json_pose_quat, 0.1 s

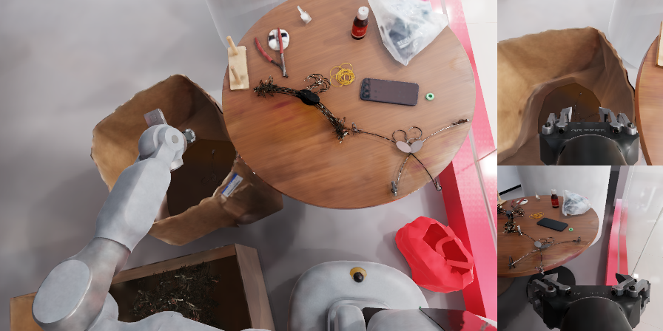R 295 -341 186, 77 23 -60, 29 -96 1, 102. L 511 580 91, 40 20 -90, 42 -91 -1, 50. Camera 161 202 1040, 26 17 -95, 4 -99 -16
{"right": {"position": [0.295, -0.341, 0.186], "rotation": [0.062, -0.884, -0.131, -0.444], "gripper": 0.102}, "left": {"position": [0.511, 0.580, 0.091], "rotation": [0.056, -0.952, -0.206, -0.221], "gripper": 0.050}}

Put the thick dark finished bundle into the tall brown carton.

{"left": {"position": [0.525, 0.502, 0.107], "rotation": [0.051, -0.948, -0.224, -0.219]}}
